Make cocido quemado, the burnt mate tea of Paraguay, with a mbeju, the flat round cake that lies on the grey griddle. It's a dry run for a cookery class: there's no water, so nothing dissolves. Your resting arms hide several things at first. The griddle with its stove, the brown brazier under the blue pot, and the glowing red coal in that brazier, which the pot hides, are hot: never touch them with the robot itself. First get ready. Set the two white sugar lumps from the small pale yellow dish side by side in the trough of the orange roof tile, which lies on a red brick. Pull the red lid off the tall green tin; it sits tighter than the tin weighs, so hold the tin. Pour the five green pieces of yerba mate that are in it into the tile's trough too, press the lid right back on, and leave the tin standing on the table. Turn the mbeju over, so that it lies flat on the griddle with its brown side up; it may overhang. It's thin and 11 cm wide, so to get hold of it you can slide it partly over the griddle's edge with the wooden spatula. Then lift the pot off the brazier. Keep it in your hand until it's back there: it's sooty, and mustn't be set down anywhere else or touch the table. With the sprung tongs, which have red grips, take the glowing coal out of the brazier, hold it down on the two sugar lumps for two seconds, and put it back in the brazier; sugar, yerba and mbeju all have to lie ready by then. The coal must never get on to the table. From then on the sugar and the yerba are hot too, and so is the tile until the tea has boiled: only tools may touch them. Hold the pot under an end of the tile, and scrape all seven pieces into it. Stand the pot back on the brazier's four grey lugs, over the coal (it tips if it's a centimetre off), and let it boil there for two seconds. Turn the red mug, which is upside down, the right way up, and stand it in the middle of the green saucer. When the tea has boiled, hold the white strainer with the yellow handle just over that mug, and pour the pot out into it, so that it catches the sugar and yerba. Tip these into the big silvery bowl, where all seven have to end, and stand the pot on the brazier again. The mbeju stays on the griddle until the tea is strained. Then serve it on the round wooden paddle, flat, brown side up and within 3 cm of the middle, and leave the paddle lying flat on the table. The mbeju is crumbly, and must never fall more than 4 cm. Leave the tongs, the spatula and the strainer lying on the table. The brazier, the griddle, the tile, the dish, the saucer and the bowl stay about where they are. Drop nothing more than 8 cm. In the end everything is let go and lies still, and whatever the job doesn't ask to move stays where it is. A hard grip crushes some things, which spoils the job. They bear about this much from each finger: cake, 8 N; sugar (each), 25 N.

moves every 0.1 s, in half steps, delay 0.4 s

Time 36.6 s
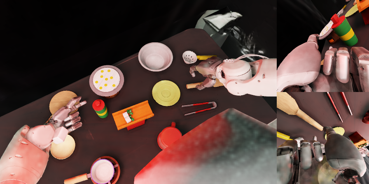C566 R566687350493600497517498401044e640592301 L447680323578491562503599512063e437610224

hold
R500516500 L500500500500500500492
R500532500 L500500500500500500492
R501540498
R499542497
R499536497
R498530499
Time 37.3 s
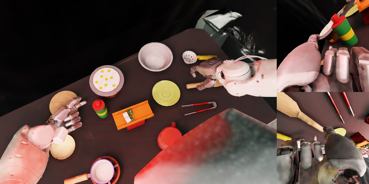C566 R567690351493600497516498401044e639592302 L447680323578491562503599512056e437610224

R498516499500498500460 Le502492508
R499504497500498500460 Le502492508
R500500500500500500483
R500500500500500500486
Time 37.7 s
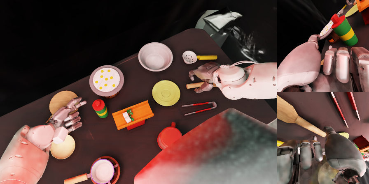C566 R567698351493600497516498401044e636594304 L447680323578491562503599512054e437610224

R500500500500500500486
R500500500500500500486
hold
hold
